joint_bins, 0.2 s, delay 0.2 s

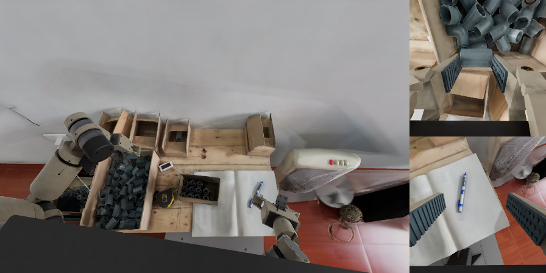R joints 98 -113 28 87 -41 -97 -109, 319 -181 137, 45 -13 -88, -28 -96 0, 76. L joints -105 -88 129 -116 2 110 132, 431 357 131, 16 -1 -99, -15 99 -4, 40. Base. Head 8 62. Camera 174 8 831, 47 10 -88, 14 -99 -3

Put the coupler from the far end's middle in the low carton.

128 128 128 128 128 128 128 255 122 109 146 151 139 121 117 77 128 128 128 128 128
